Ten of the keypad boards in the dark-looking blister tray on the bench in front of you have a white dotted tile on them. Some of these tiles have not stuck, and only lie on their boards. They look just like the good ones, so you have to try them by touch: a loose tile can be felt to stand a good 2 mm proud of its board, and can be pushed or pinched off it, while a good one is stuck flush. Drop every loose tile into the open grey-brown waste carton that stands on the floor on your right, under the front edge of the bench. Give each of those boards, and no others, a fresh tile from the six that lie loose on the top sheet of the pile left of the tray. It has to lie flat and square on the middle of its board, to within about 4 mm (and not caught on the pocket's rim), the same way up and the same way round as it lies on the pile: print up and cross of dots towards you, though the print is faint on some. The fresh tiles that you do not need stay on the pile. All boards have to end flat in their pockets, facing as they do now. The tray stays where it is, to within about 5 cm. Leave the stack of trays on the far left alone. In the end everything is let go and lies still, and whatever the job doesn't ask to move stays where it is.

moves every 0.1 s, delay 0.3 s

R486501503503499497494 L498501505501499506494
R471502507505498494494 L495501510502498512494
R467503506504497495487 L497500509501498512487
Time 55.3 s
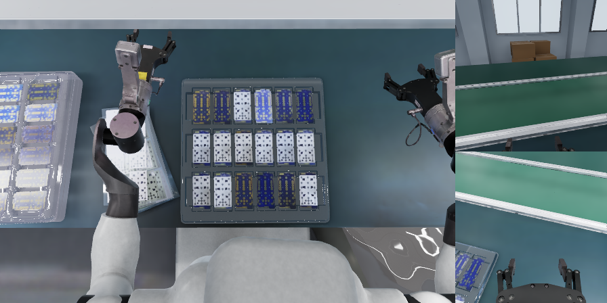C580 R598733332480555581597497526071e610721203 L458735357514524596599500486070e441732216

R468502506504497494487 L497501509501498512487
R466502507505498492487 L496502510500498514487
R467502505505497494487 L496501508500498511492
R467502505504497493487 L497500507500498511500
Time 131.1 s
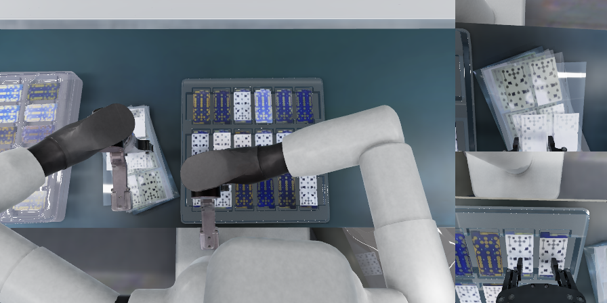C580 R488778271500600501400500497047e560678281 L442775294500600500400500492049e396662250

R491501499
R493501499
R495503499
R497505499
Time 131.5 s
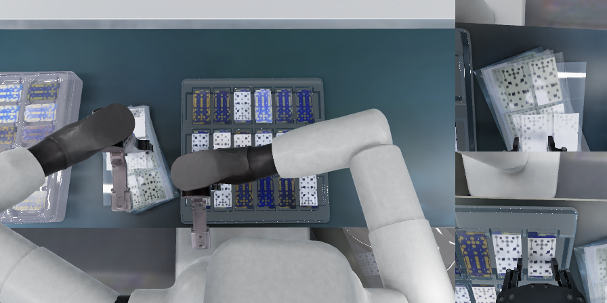C580 R484778271500600501400501497047e556679280 L442775294500600500400500492049e396662250

R498505499
R499503499
R499501499
R498500499
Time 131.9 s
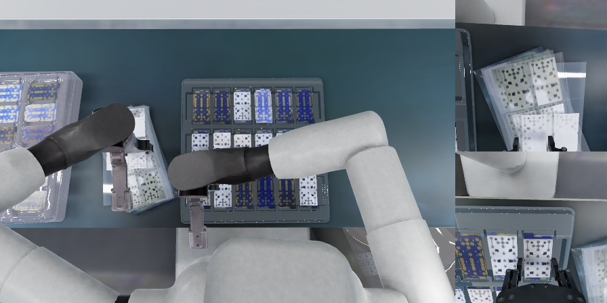C580 R483780271500600501400500498047e555680280 L442775294500600500400500492049e396662250

R498500499
R498500499
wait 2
R500500500500499500494
R500501500500499500494
R500501500500500500492
R500500500500500500494
R500500500500500500495
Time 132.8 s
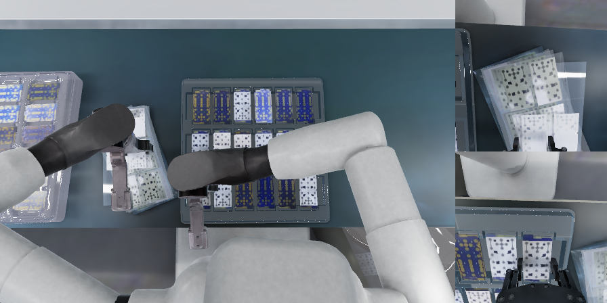C580 R483780271500600500400500497044e555681280 L442775294500600500400500492049e396662250

R500500500500500500495
R500497500500500500504 L499503501
R500493500 L499507501
R504484500 L499509501
R508479501 L499508500
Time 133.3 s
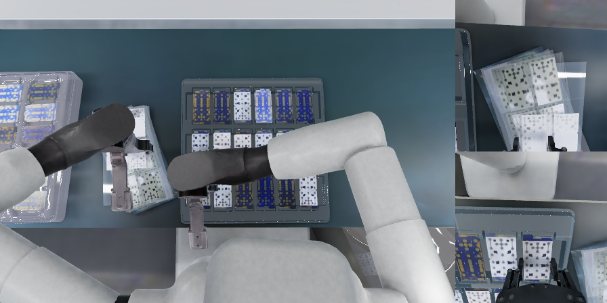C580 R483780271500600500400500497043e555680280 L442775294500600500400500492049e396663250

R506484502 L499505500
R508489501 L500503500
R511491500 L500502501
R511493501 L500502501
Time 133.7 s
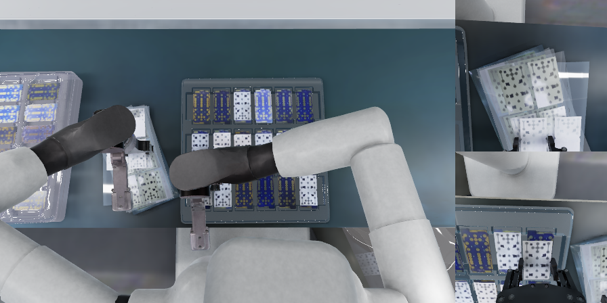C580 R485774271500600500400500496043e558677281 L442778294500600500400500492049e397664250

R509494501
R508494501 L500501501
R507494501e505488503 L500502501
R507494501e504487503
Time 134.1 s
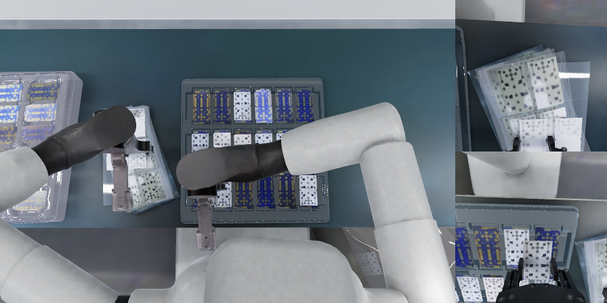C580 R489772270500600500400500496043e561675282 L442779294500600500400500492049e397664251

R508495502
R507497501
R504498501
R502499501
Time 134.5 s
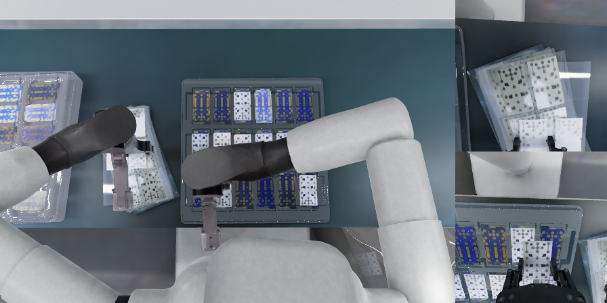C580 R491770271500600500400500496043e563672283 L442779295500600500400500492049e397664251

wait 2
R516499502 L500501500500500500494
R530498503 L500501500500500500494
R533498505 L500501500500500500487
R533498504 L499501500500500500487
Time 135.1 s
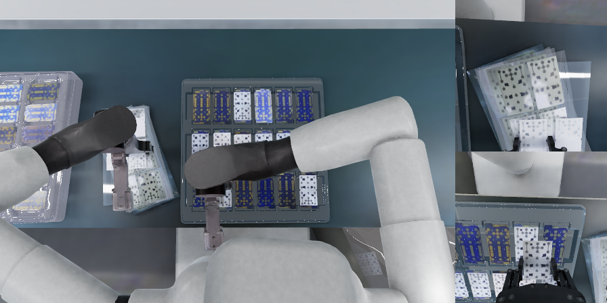C580 R494769271500600500400500496043e566670283 L442779295500600500400500492048e397664251

R535498504 L499501500499500500487
R533499504e526483498 L499501499499500500494
R533498504e525481497 L499498500500500500494
R536497506 L499494500500500500494
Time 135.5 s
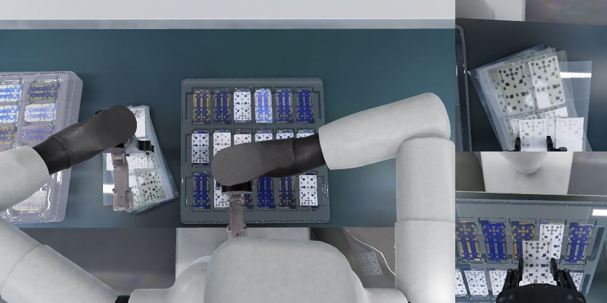C580 R508768272500600500400500497043e578667283 L442779295500600500400500493042e397664251

R534498505 L499492500500500500504
R533498504499503500500 L503491498
R535498504498505500500 L506491496
R533498504499506499500 L507492496
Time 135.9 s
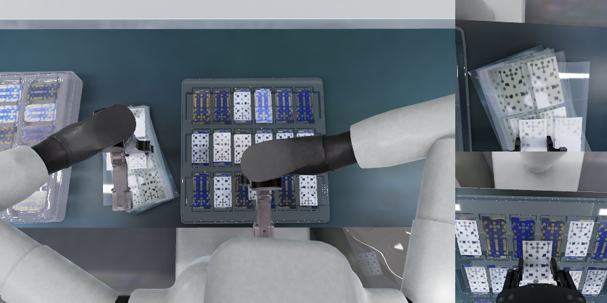C580 R520768274500600500400500497043e588662282 L442778294500600500400500493043e397664251

R533498504499507499500 L507492497
R535498504498508499500 L508492496
R533499504498507499500 L508493496
R532498503498507500500 L508494496
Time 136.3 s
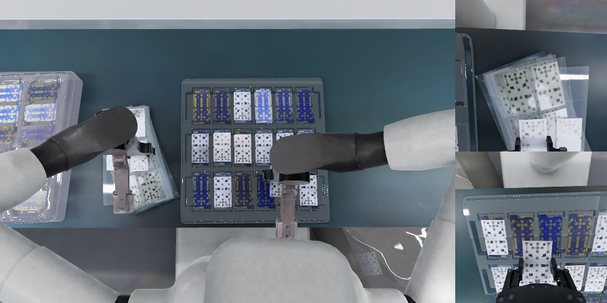C580 R535767276501600498400501505043e601658277 L444776292500600499400500493043e396663250

R535498503498508500500 L509494495
R533498503499508499500 L509494496
R532499500499508499500 L509495495
R534499497498508499500e530505472 L509496495e499504498
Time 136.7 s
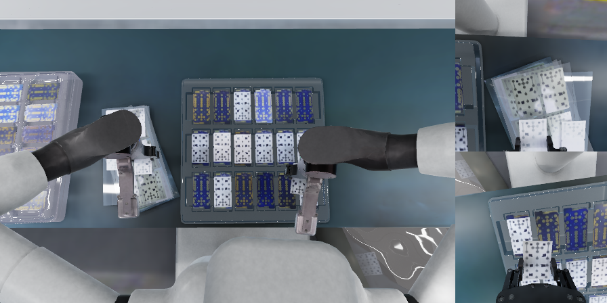C580 R549767277501600495401502516043e613656270 L447774289500600499400500493043e396662249

R533499497498507500500e529507472 L509496495e499504498
R531499494498508500500 L509498494500501500500
R533499492498508499500 L510498493
R532499491498507499500 L510498493
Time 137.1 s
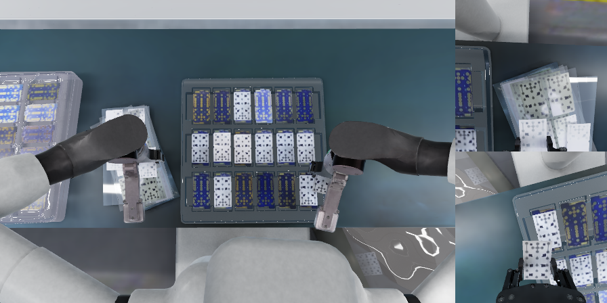C580 R562766277501600492404503526043e624656261 L451772287500600500400500493043e396663249

R531499489498508500500e522507465 L510499493
R532500486498508500500e522510461 L510499493
R528500485498508500500 L509499493
R527500482498508499500 L509499494
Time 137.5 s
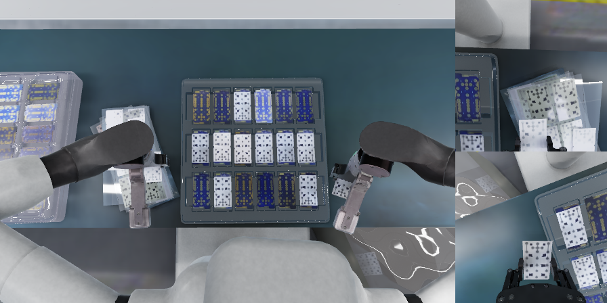C580 R575766273501599490407505536043e633657248 L454772285499600500400499493043e397663250

R528500479498508499500 L510500493
R526500480498507499500 L510500493
R525500479498507499500 L510499493500501499500
R525501476497508500500 L510499493
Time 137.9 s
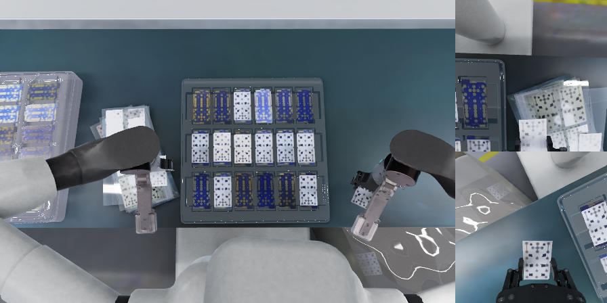C580 R587766266501599487412507547043e640659233 L457772282499600500400499493043e397664251

R522501477498508500500 L509499494
R522501477498508499500 L509499494
R523501474498508500500 L510499493500501500500
R522501476498508500500 L510500493
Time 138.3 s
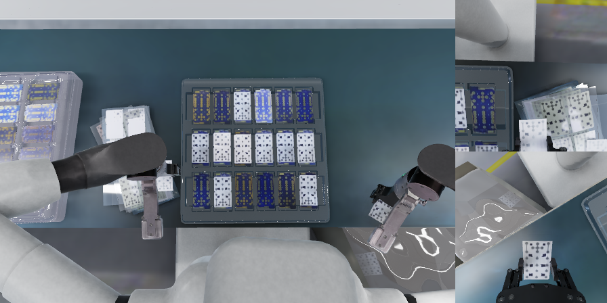C580 R597767258500599484417509555043e643661217 L461772279500600500400500494043e398665252

R522501475498508499500e497494469 L510500493
R524501475498508499500e495489471 L510499493
R523501472497507499500 L510499493
R523501474497508499500 L510499493
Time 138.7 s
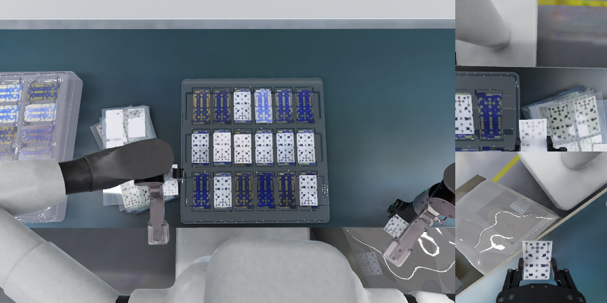C580 R606767249499598482424511564043e642662202 L464773276500600500400500494043e400666254

R523501476498508499500 L509499493
R523501478499508499500 L509499493500501500500
R514501486499505499500e497486493 L506499496
R512500489499504499500e499484500 L505499497
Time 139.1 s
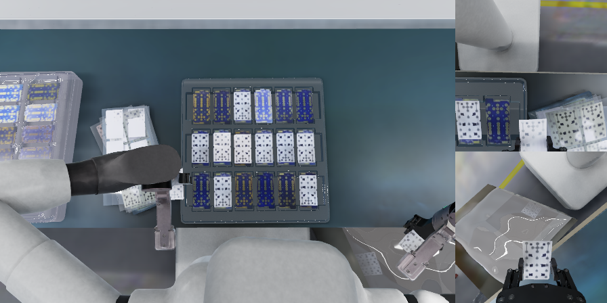C580 R615767238498598478431514571043e640658192 L468773273500600500400500494043e401667256

R512500486498503499500 L505500497
R513501486498503499500 L505500497e505496506
R510501491499503500500 L504499498e505495506
R508500493e499490500 L502498499
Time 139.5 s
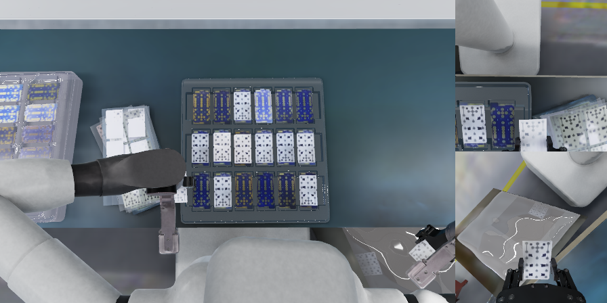C580 R621768232497597477436516575043e639655187 L470773272500600500400500495043e402667258

R507500493500502500500e500489502 L503499499
R507500492499502499500 L503499499
R507500493 L502499498
R507500495499502499500 L502499498
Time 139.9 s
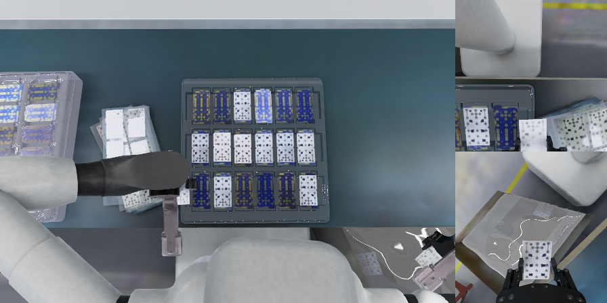C580 R623768229496597477438515577043e638652186 L471773271500600500400500495043e403666259

R506500496 L502499498
R504500497e500494503
R502499498e500494503
R501500499
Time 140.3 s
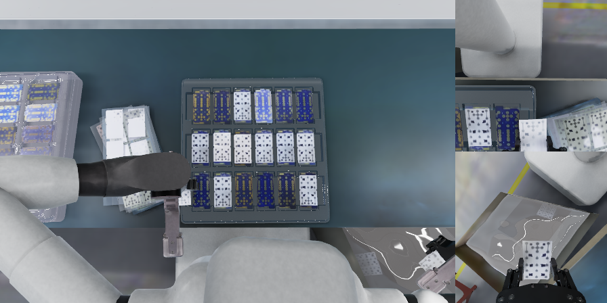C580 R625768227496597476440517579043e637650185 L472773271500600500400500495043e404666259

R500500501
hold
hold
hold
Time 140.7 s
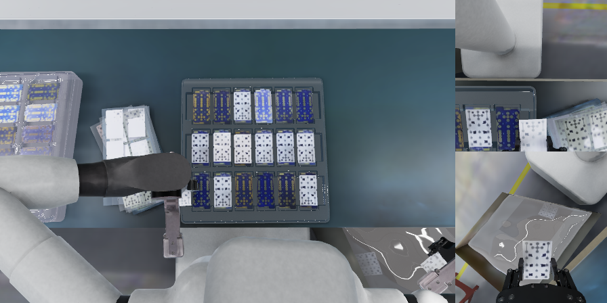C580 R626768227496597476441517579043e637649186 L472773270500600500400500495043e405667260

hold
R501500500500500500514 L511504501500502500500
R501500500500500500505 L520507501
L519507501500502500500
L514508501
L511509501
L509508501500501500500
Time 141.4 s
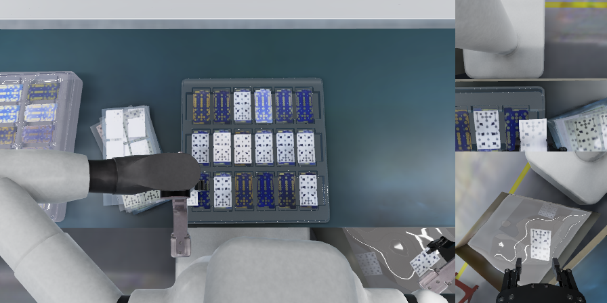C580 R626768227496597476441517579049e638649186 L478774270500600500400500498043e409669264

Re501495505 L508506501e511500509
Re501494506 L507505501e510499508
L504505501500501500500
L503504501
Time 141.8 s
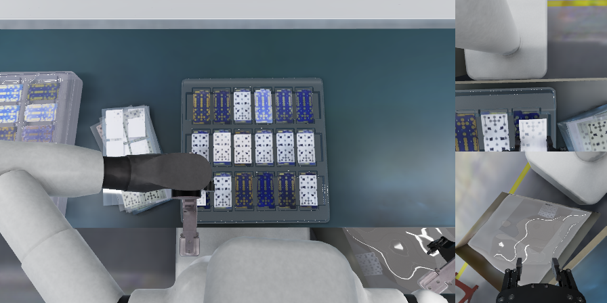C580 R626768227496597476441517579049e638649186 L482777271500600500400500499043e413671267

L501506500
L500507500
L499505500
L499503499
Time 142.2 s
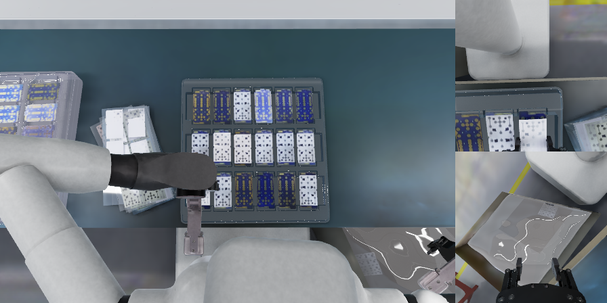C580 R626768227496597476441517578049e638648187 L484779271500600500400500499043e415671269

hold
hold
hold
hold
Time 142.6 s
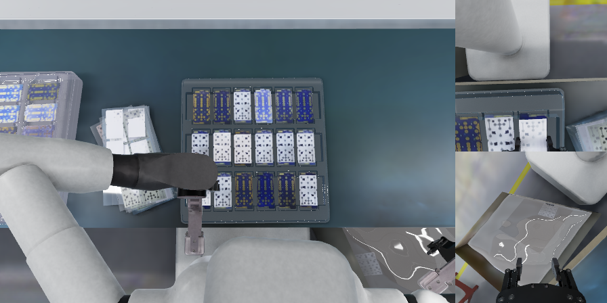C580 R626768227496597476441517579049e638648187 L484780271500600500400500499043e416672270

L499500501500500501514
L499500501500500501506
hold
hold
L500495500
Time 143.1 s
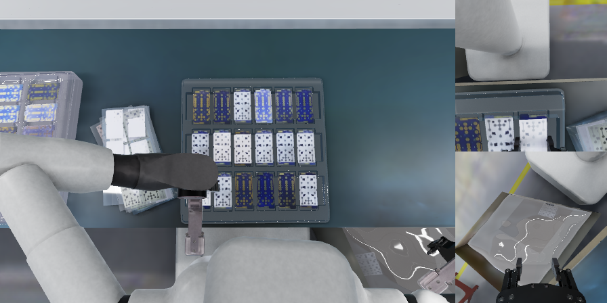C580 R626768227496597476441517579049e638648187 L484780271500600500400500499051e416672270

L500490500
L498486514
L496484528
L495485534
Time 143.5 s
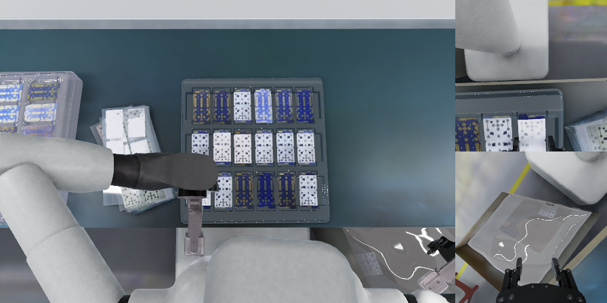C580 R626768227496597476441517579049e638648187 L483779271499600499400499499049e416671270

L496487529
L496489524
L498493515
L499495512
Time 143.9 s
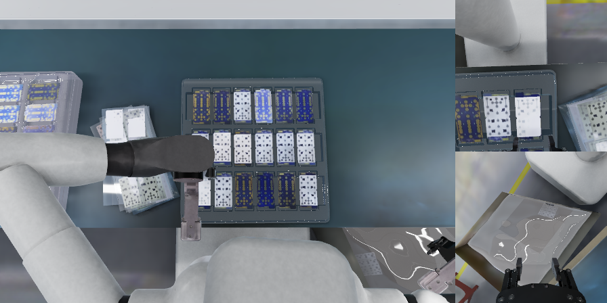C580 R626768227496597476441517579049e638648187 L482774279499600499400499500049e415667269

L499495511
L499494512e502491502
L499494510e502491502
L498495509
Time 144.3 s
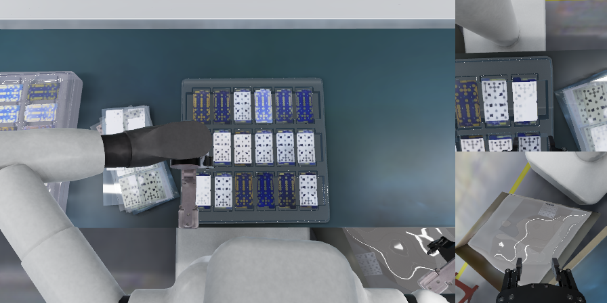C580 R626768227496597476441517579049e638648187 L480772286499600499400499499049e414665269

L499496507
L500496507
L500496508
L501497506
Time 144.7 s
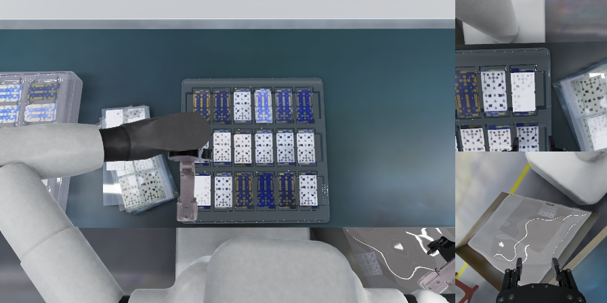C580 R626768227496597476441517579049e638648187 L480770289499600500400499499049e415663270

L501498503
L502498501
L501498501
L501499501
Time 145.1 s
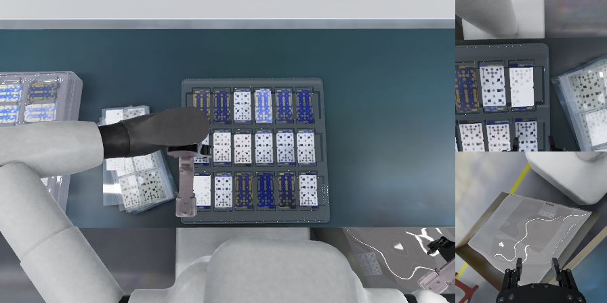C580 R626768227496597476441517579049e638648187 L479769291499600500400499499049e415662270

L501499501
hold
hold
hold
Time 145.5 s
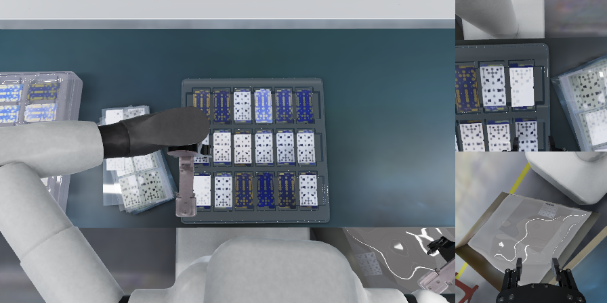C580 R626768227496597476441517579049e638648187 L479769291499600500400499499049e415662270

hold
hold
hold
hold
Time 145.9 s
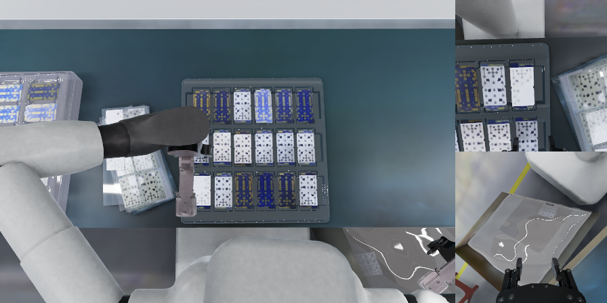C580 R626768227496597476441517579049e638648187 L480769291499600500400499499049e415662270

hold
hold
hold
hold
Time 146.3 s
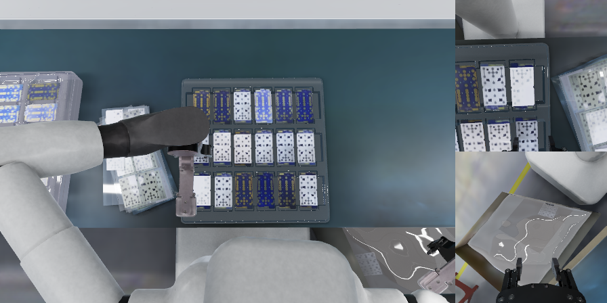C580 R626768227496597476441517579049e638648187 L480769291499600500400499499049e415662270

done
